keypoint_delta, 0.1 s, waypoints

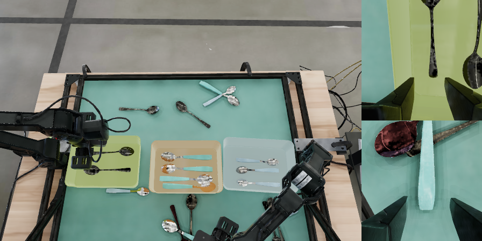R 74 968 0, -22 97 12, 47 -1 88, 41. L -335 914 326, 2 99 12, 0 12 -99, 30. Camera 1016, -2 91 42, 100 2 0

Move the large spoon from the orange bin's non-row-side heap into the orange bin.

R499507501496500497501500505 L502500500497500495497499504
